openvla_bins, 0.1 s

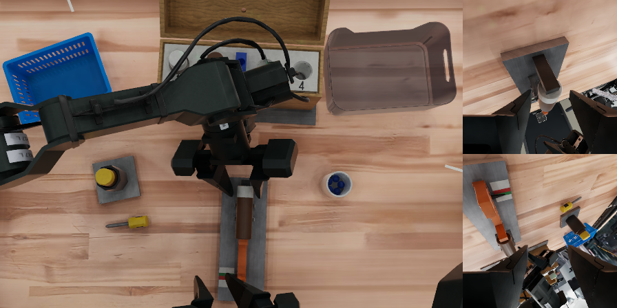R -24 182 716, -38 -52 77, -89 -2 -45, 44. L 20 59 797, 24 74 63, 93 0 -36, 43. Camera 858, 0 -11 -99

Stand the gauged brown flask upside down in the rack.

128 128 128 128 128 128 141 128 128 130 128 128 128 139
